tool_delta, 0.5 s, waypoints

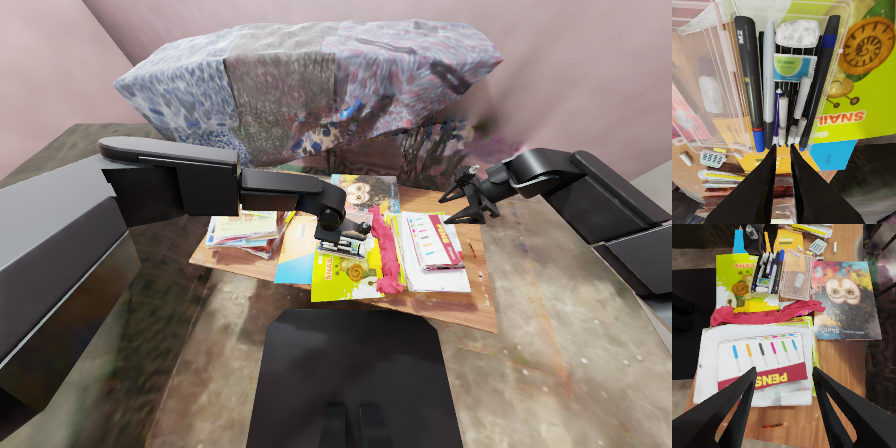R 267 405 276, -58 81 4, 8 0 100, 63. L -41 507 258, -12 99 2, -18 0 -98, 16. Base. Camera 572, -3 86 51, 100 4 0

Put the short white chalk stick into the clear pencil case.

R500500500500500500499 L428415513497516445506 B500500500
